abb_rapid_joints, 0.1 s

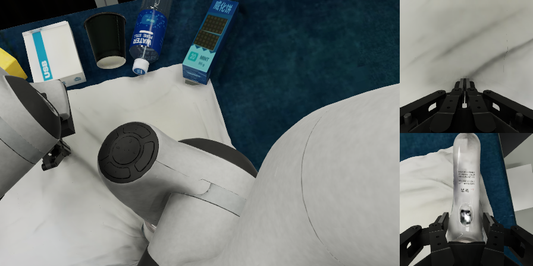R joints 25 -12 36 -167 7 148 110, 172 -1 81, -2 -16 -99, -98 20 -1, 50. L joints -10 9 0 -158 -43 165 74, 374 199 26, 1 -17 -98, -100 -4 -1, 1. Camera -8 22 849, 39 -10 -92, -24 -97 0
T_ROB_R: MoveAbsJ [24.5,-12.4,36.3,-166.7,7.0,147.6,110.2], vmax, fine, tool0;
T_ROB_R: g_MoveTo 49.6;
T_ROB_L: MoveAbsJ [-9.9,8.9,-0.1,-157.7,-42.7,165.3,74.2], vmax, fine, tool0;
T_ROB_L: g_MoveTo 1.4;

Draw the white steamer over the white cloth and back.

T_ROB_R: MoveAbsJ [22.5,-10.5,36.2,-165.9,4.8,148.0,110.3], vmax, fine, tool0;
T_ROB_R: g_MoveTo 9.8;
T_ROB_L: MoveAbsJ [-10.0,10.3,-0.3,-157.3,-43.0,165.9,74.3], vmax, fine, tool0;
T_ROB_L: g_MoveTo 0.0;
